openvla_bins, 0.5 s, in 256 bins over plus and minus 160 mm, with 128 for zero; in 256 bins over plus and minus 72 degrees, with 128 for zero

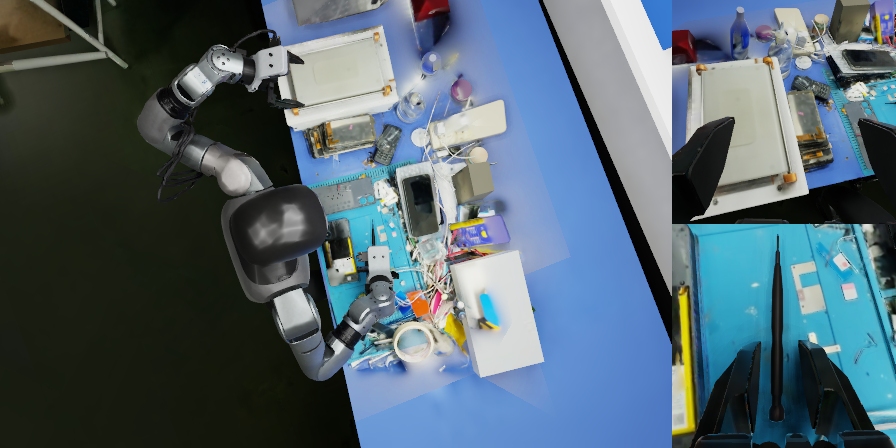R 99 76 1210, -2 -59 81, 100 -4 0, 24. L -74 -283 967, 83 4 56, 0 100 -8, 82. Camera 1225, -1 -5 -100

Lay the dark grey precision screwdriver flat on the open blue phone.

129 128 128 127 128 128 0 128 128 128 128 128 128 255
